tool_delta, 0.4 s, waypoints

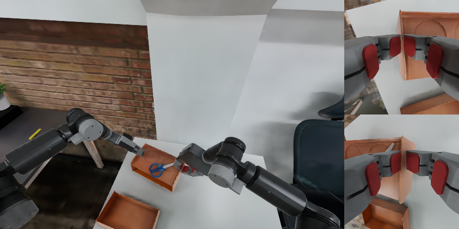R 52 747 414, -30 90 33, 82 42 -38, 8. L -165 738 501, 34 90 29, 83 -14 -55, 9. Base. Camera 845, 1 68 73, 100 -1 0

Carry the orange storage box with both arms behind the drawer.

R494449534500501502501 L484438494499500501499 B500500501
